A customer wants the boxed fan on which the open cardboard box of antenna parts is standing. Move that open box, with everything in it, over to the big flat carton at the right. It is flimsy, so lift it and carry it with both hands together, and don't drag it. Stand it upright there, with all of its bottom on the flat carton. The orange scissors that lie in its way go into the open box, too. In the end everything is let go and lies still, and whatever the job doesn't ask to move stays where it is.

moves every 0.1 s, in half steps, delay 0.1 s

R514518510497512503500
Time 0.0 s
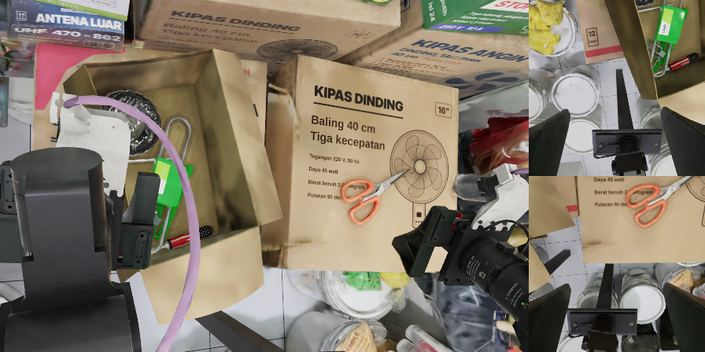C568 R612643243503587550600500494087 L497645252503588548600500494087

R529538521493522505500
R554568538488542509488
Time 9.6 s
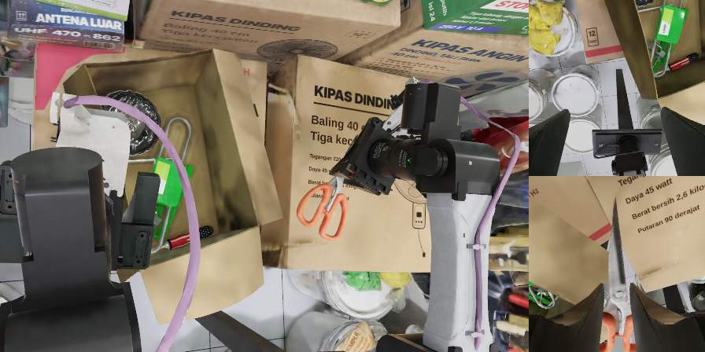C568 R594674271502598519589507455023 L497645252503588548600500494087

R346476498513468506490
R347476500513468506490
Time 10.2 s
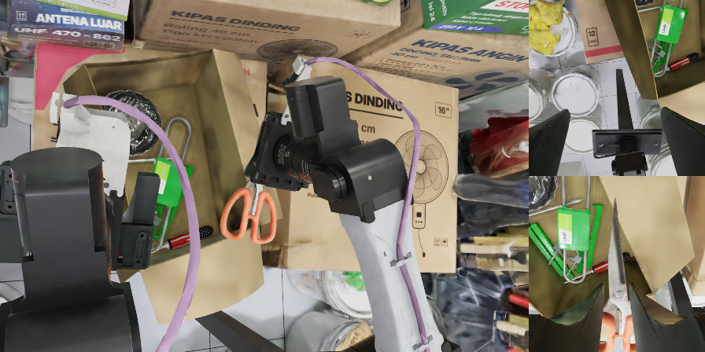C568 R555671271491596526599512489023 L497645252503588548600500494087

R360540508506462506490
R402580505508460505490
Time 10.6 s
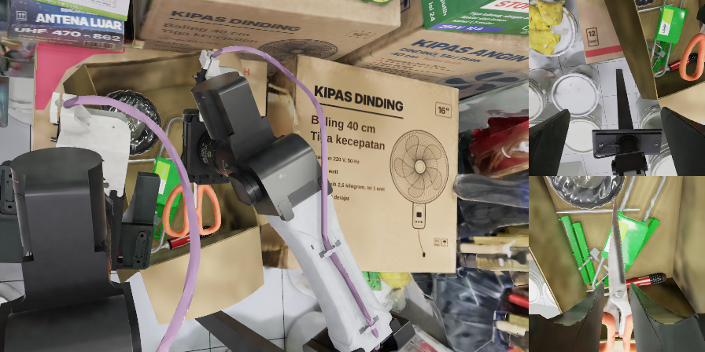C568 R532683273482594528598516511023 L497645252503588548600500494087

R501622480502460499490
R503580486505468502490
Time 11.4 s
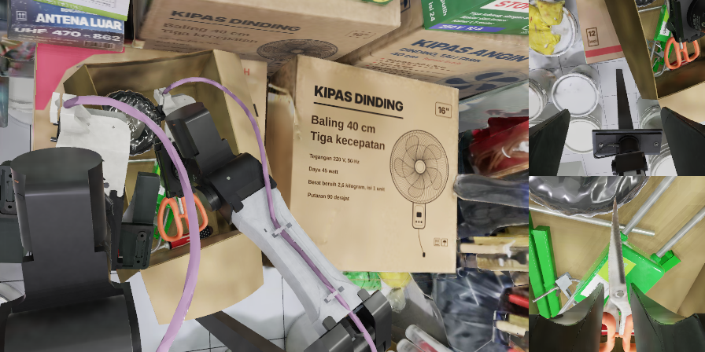C568 R531711270476594524593516533023 L497645252503588548600500494087

R501502504502500499525
R503502501500500500521
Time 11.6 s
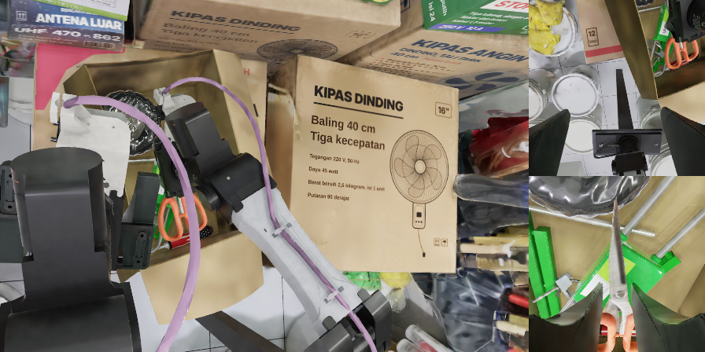C568 R531711270475594524593516534036 L497645252503588548600500494087

hold
hold
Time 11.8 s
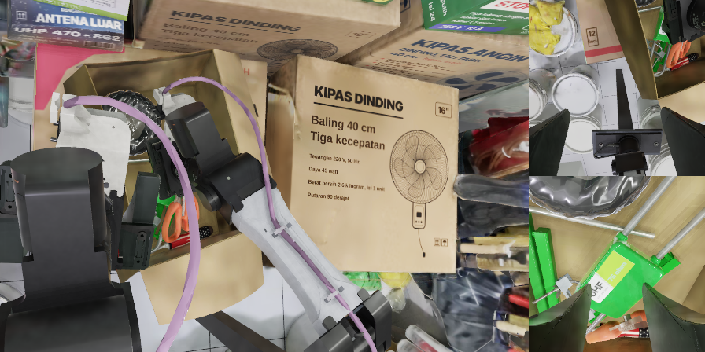C568 R531711270475594524593516534047 L497645252503588548600500494087

hold
hold
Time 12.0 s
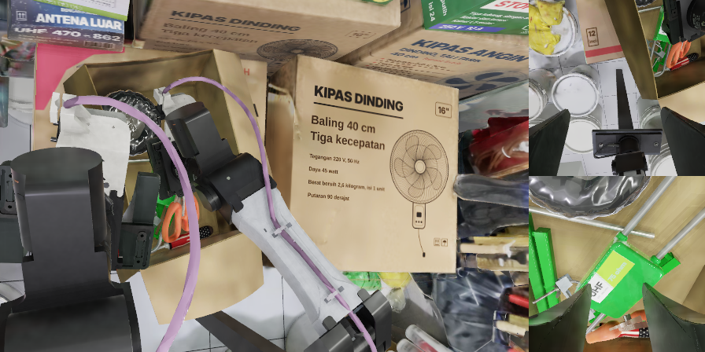C568 R531711270475594524593516534047 L497645252503588548600500494087

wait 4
R502472499506502500500
R503442501511504500500
R503390503522506501500
R499340509532508501500
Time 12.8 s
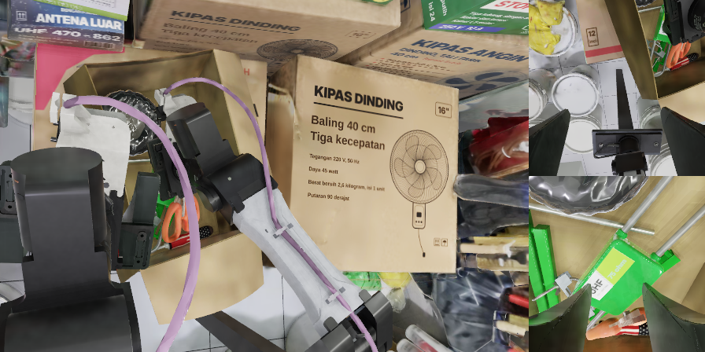C568 R532710269476594524593516534047 L497645252503588548600500494087

R518312544548510504500 L511524513510494505489
R533308575560514508500 L522548526523486511489
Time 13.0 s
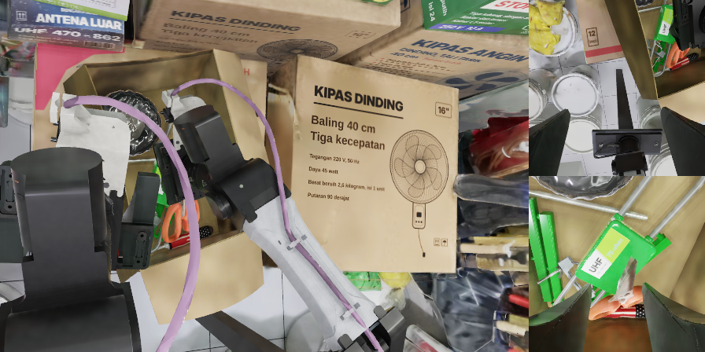C568 R533701269477593528593513533047 L497645253503587549600501494085

R567356603561514506500 L537584533537474519478
R598402626560516502500 L544602533549462523484
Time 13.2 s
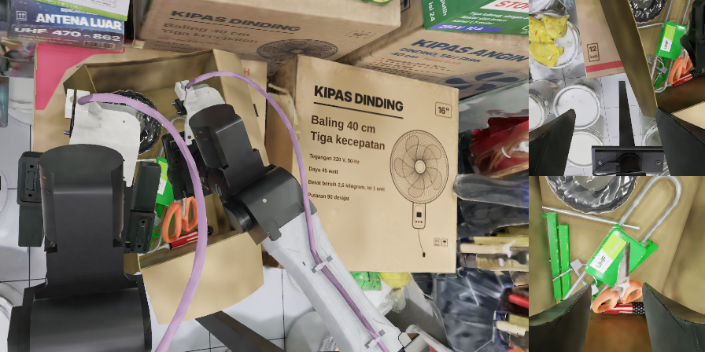C568 R534689274474587541593512534047 L500651258500583556600504495073

R617446626550514497500 L533614526549454525484
R619478606540512492500 L516622522545448524492
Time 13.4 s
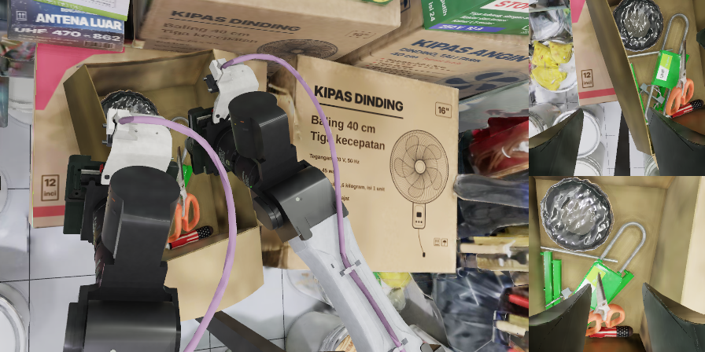C568 R542682286473578557595510531047 L507661263494572569600509500059

R578504563531506493506 L496600512535452521500
R538520529525504493506 L482574502526458520500
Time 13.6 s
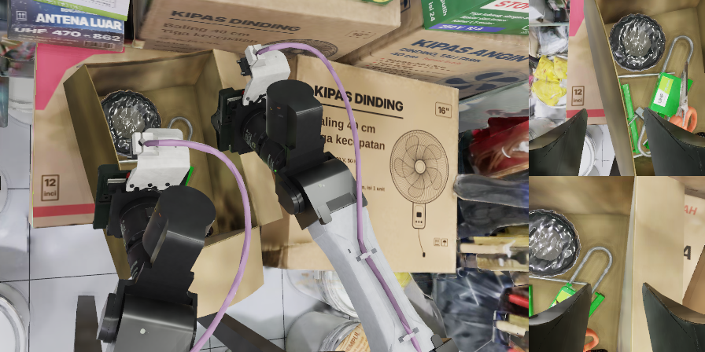C568 R552682296477571566596506527048 L511672266484563576599513509054

R515514501513502495500 L474528499520468514500
R503486497509500497500 L477504495512478509500
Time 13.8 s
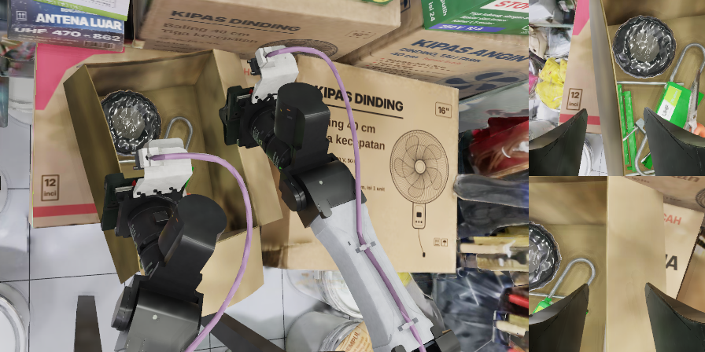C568 R555688298478569569596504527052 L511678266475557578597517518054

R499462504513502500500 L482496496506486504500
R498456507513502500500 L489494500505490502500
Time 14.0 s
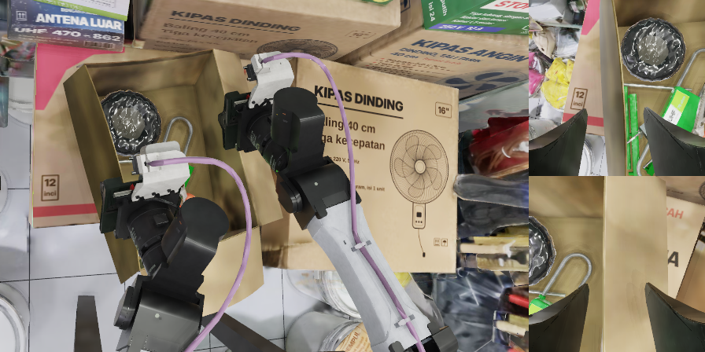C568 R556690297478570569596503527052 L510679266471555578596518523054

R499458504511502500500 L493496498504494501500
R499458503511502500500 L496496499503494501500
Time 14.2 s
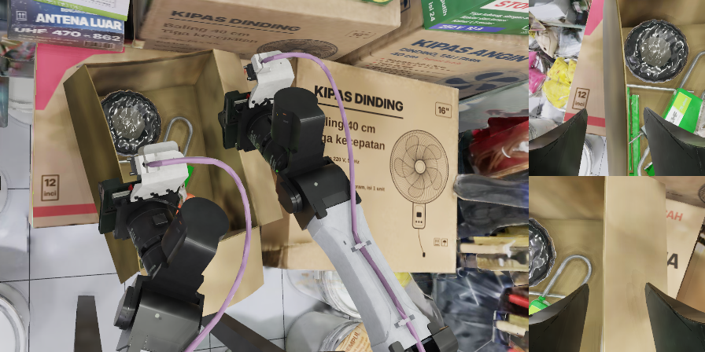C568 R556690297478569569596503528052 L509679266469554578595519524054

R499458503511504500500 L496498499
R499458503511504500500 L496496499
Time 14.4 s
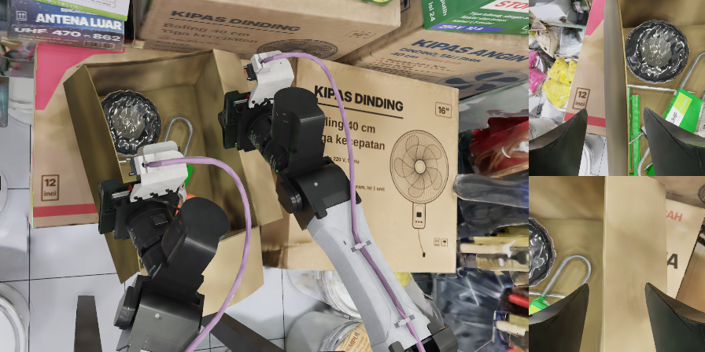C568 R556690297478569569596502528052 L509679266469554578595519525054

R499458503511504500500 L496496499
R499460503511504500500 L497498499
R497460503511504500500 L497496499
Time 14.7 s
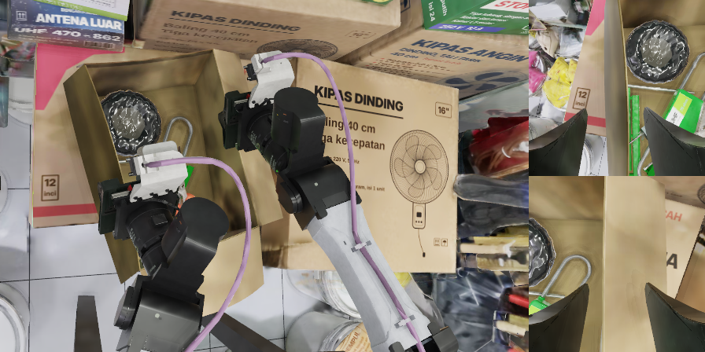C568 R556689297479569569596502527052 L509679266469554578595518525054

R497464503509502501500 L497496499
R494472502507502502500 L497496499
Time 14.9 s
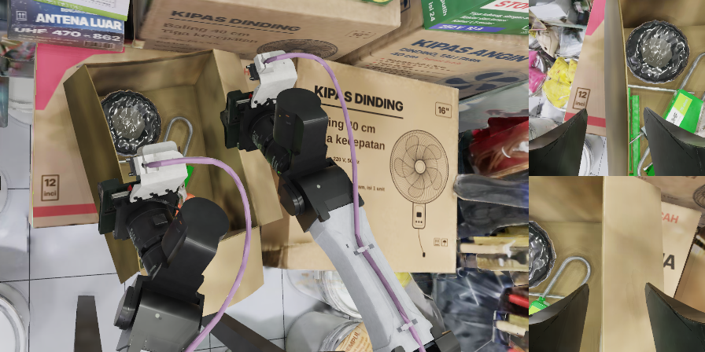C568 R556688297479568570596502527052 L509679266469554578595518525054

R494476502506502500500 L497498499
R494476502506502500500 L497498499
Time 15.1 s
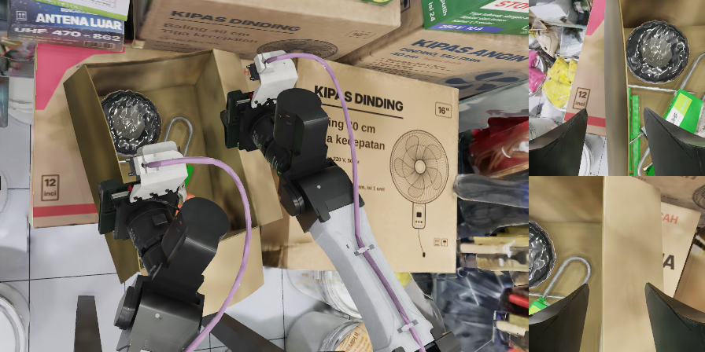C568 R556688297479568570596502527052 L509679266469554578595518526054

R494474502507502502500 L496498499
R494476502507502502500
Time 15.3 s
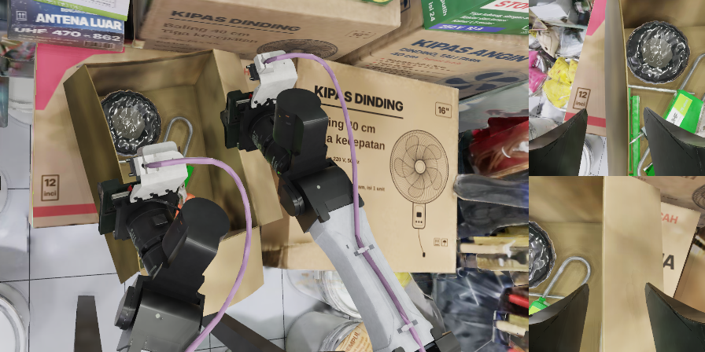C568 R556688297479568571596501527052 L509678266468554578595519526054

R497476503507502502500
R496476501
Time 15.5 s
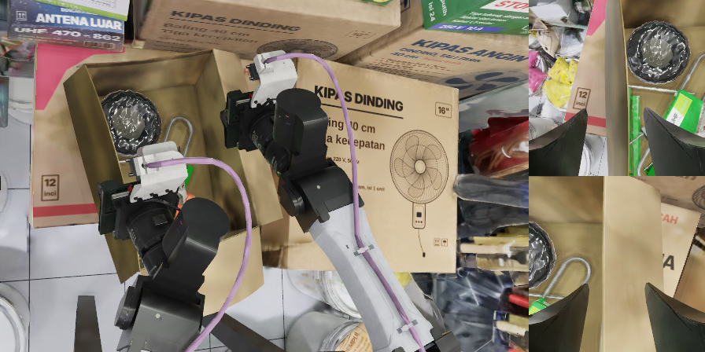C568 R556687297479568571596501527052 L509678266468554578595519526054

R496476501
R496476501
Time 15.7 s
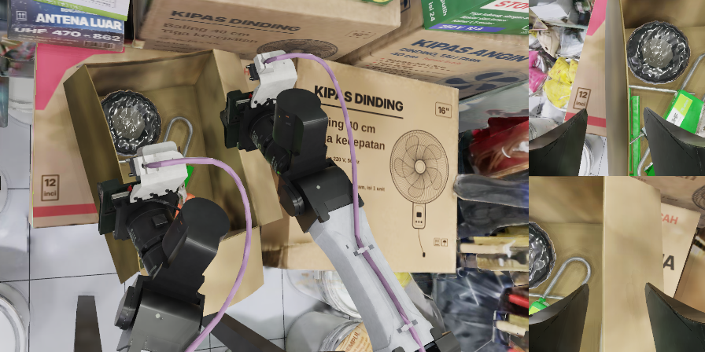C568 R556688297479568571596501527052 L509678266468554578595519526054

R496476501
R496476501
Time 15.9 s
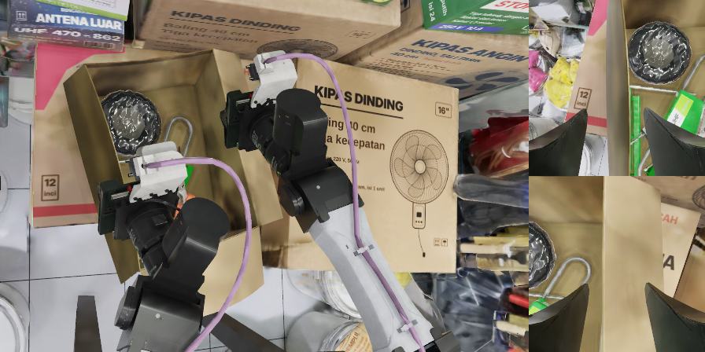C568 R556687297479567571596501527052 L509678266467553578595519527054

R496478501
R496486501
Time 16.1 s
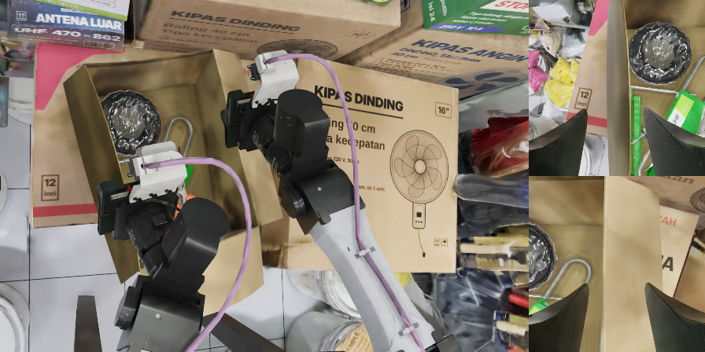C568 R556686298479566572596501527052 L509678266467553578594519527054

R498494501
hold
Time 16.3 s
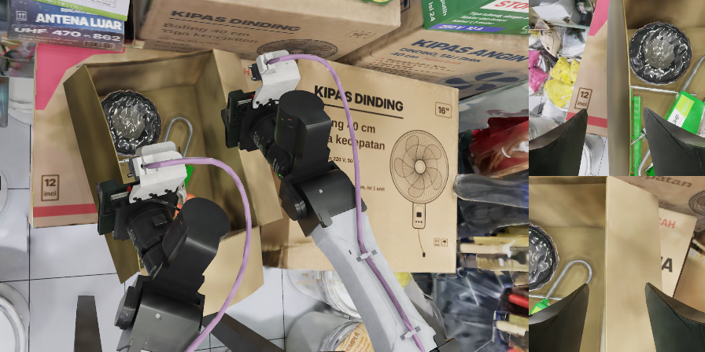C568 R556685297479566573596501527052 L508678266467553578594519527054

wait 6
R487520500 L493520498
R478540497 L484540497
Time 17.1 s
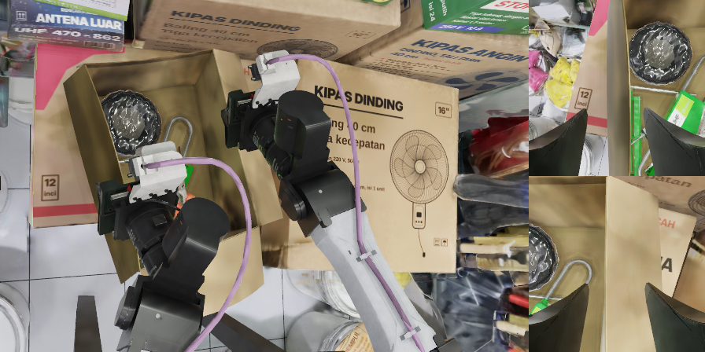C568 R555684298479565573596501527052 L509679266467553578594519527054

R476566494 L479556495
R481586490490500497500 L479560495
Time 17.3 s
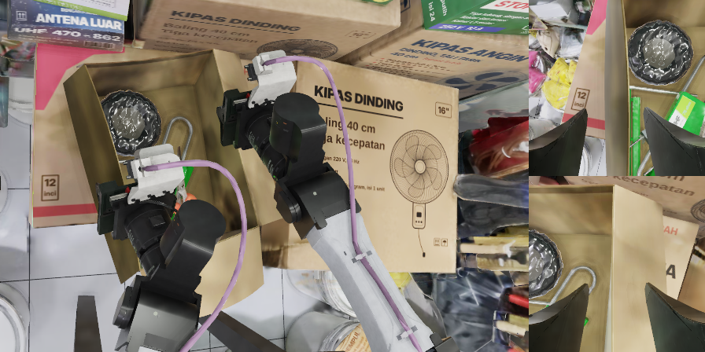C568 R553685298478562575596501527052 L508682266467552578594518528054

R489596493490502497500 L482556496
R494606494488502496500 L486554497496504501500
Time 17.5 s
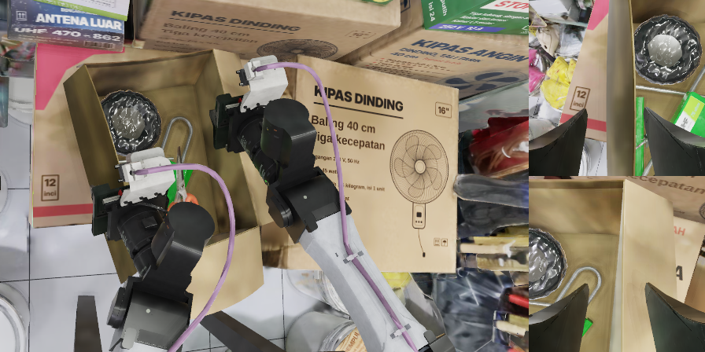C568 R551687298477561576596501527052 L506687266466552579594518529054

R497614491485502495500 L489552498496506501500
R496614489485500495500 L491552499494506502500
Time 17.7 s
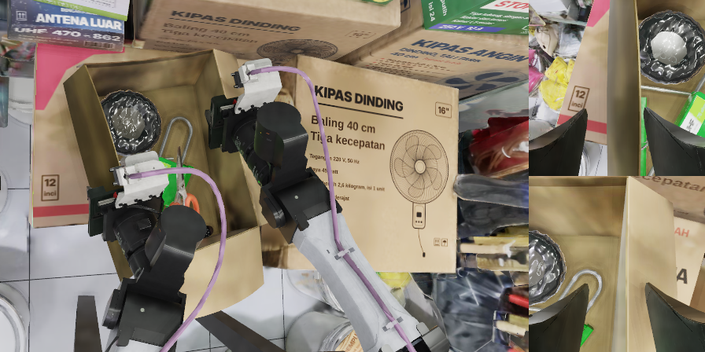C568 R550691299478560577596501527052 L505690266467551579594517529054

R504584488485500495500 L497534499492504503500
R514548491485500495500 L504514501492504503500
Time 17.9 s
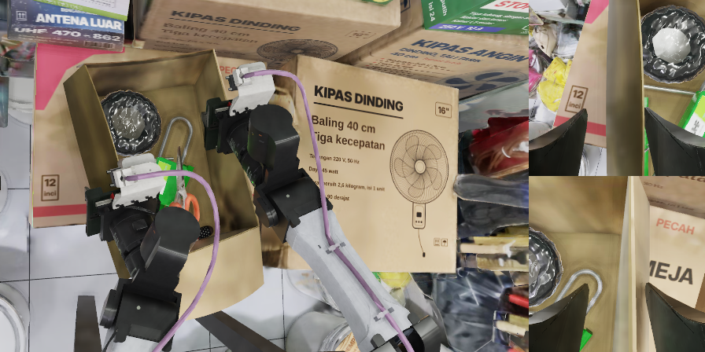C568 R550696298478561576596501527052 L505694265467551579594517528054

R513528495488500496460 L505502502496504501460
R510522498490500497460 L506498504498504501460
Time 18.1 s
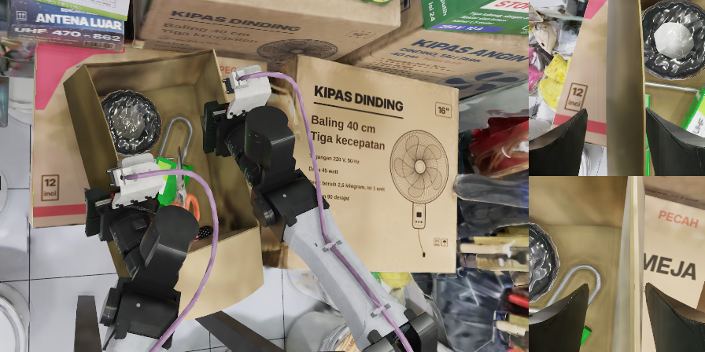C568 R551699297480563575597500526044 L505695265466552579594518528045

R500518500494496500464 L504498505498502501464
R489518498494494502478 L495496504497500503485
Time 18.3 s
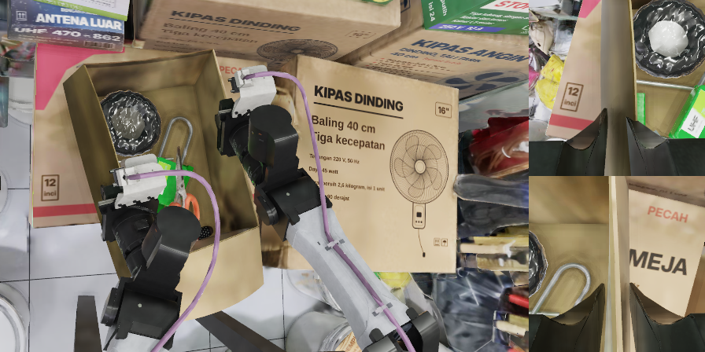C568 R553699298483564575597499524022 L507695265469553579595516526010

R489518498494494502478 L489496504498498505495
R490518497494494502478 L486494503498498505500
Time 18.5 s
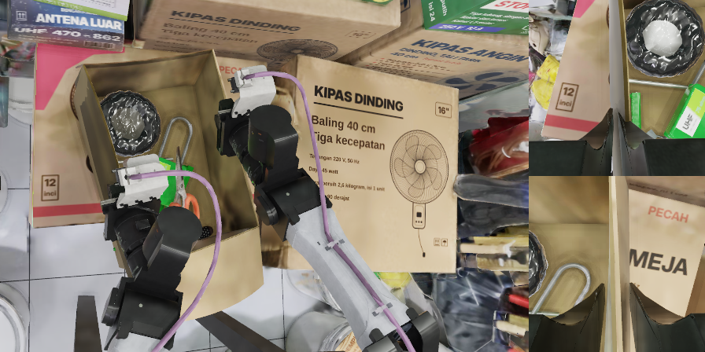C568 R553699298482564575597499524022 L507695265470553580596516525004

R490518497494494502490 L486494503498498505500
R490518497494494502490 L486494503498498505500
R490518497494494502490 L486494503498498505496
R490518497494494502490 L486494503498498505496
R490518497494494502490 L489494504498498505496
R490516497494494502490 L489494504498498507496
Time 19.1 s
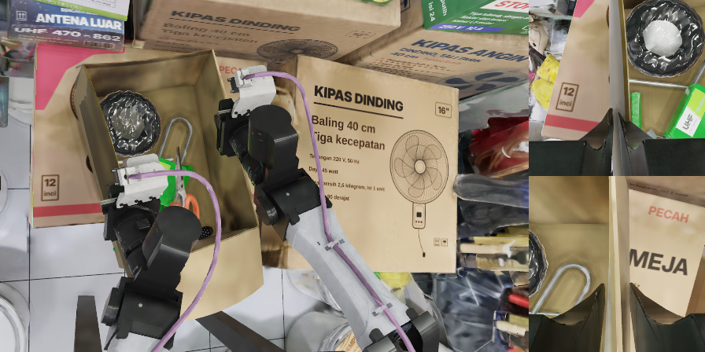C568 R553699298482564575597499524022 L507695265470553579596516525004

R491516499494496502490 L489494504500498506496
R491516499494496502490 L491494503500498506496
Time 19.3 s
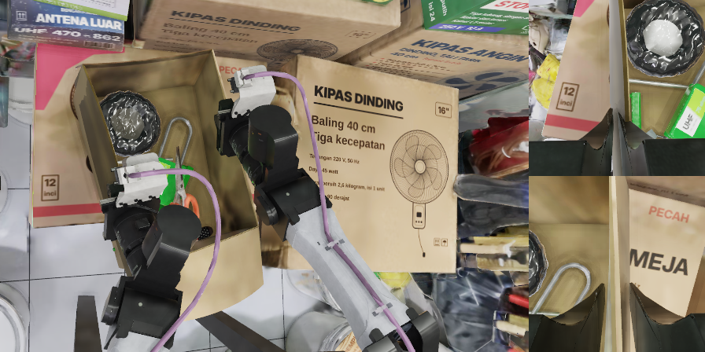C568 R553699298482564575597499524022 L507695265470554579595516525004

R491516499494496502490 L491494503500498506496
R491516499494496502490 L491494503500498506496
R491516499494496502490 L491494503500498506496
R491514499494496502490 L490494502500498506496
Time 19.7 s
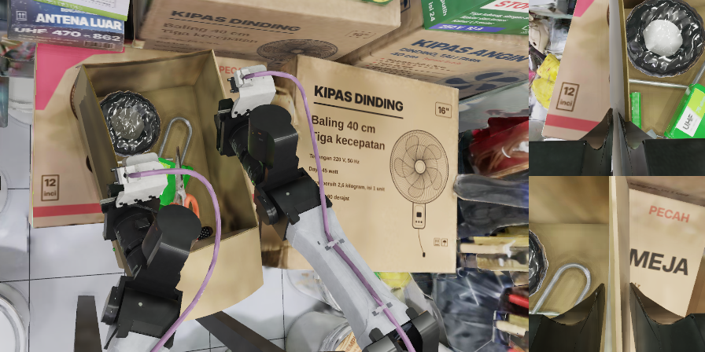C568 R553699298482564575597499524022 L507695265470554579595516525004

R493514498496496501490 L490494502500498506496
R493514498 L490494502
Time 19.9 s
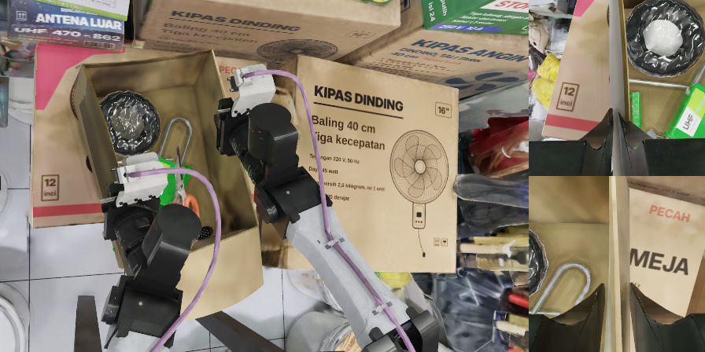C568 R553699298482565574597499524022 L507695265470554579595516525004

R493514498 L490494502
R493514498 L490494502
R493514498 L490494502
R493500498 L490480502
R492484496 L490466502
